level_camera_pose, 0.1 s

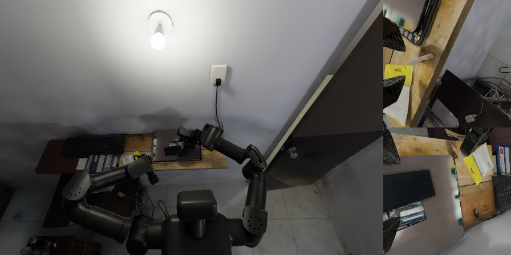R -123 1141 611, -66 75 9, 13 0 99, 82. L -327 1164 528, -26 86 43, -85 0 -52, 41. Camera 1206, -2 83 56, 100 2 0
R469785403434575509513500599082 L418791382474586543415500448041

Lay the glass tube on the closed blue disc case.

L418792382474586543415500448032
